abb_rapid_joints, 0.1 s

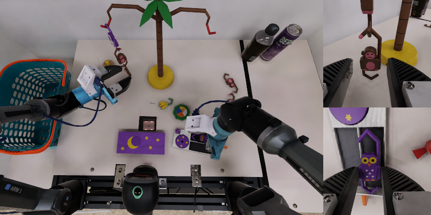R joints 21 88 -44 4 60 -57, 180 -194 32, -17 0 -98, 96 -21 -17, 30. L joints 3 115 -42 61 -63 -20, 418 125 78, 62 -74 -26, -77 -64 1, 46. Camera 140 -27 583, 28 1 -96, 1 -100 -1
T_ROB_R: MoveAbsJ [21.5,88.0,-44.3,4.4,60.2,-56.8], vmax, fine, tool0;
T_ROB_R: g_MoveTo 30.5;
T_ROB_L: MoveAbsJ [2.6,115.5,-41.8,61.3,-63.2,-20.4], vmax, fine, tool0;
T_ROB_L: g_MoveTo 46.4;

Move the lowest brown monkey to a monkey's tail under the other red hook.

T_ROB_R: MoveAbsJ [22.0,88.9,-42.5,4.1,57.0,-56.8], vmax, fine, tool0;
T_ROB_R: g_MoveTo 25.5;
T_ROB_L: MoveAbsJ [0.6,115.6,-42.2,58.5,-61.1,-19.5], vmax, fine, tool0;
T_ROB_L: g_MoveTo 47.5;
